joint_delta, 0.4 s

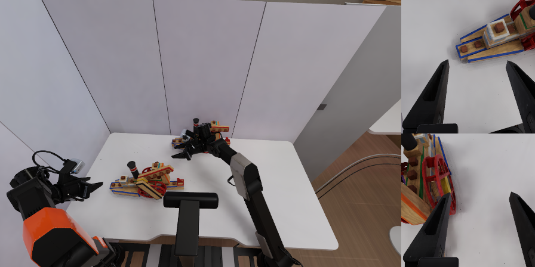R joints 36 136 -126 25 47 -20, 392 101 163, 1 92 -40, 98 -9 -17, 60. L joints 51 72 -68 62 -43 56, 205 388 198, 68 -21 -71, -26 -96 3, 59. Camera -100 -13 808, 70 -1 -72, 3 -100 4

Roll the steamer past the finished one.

done
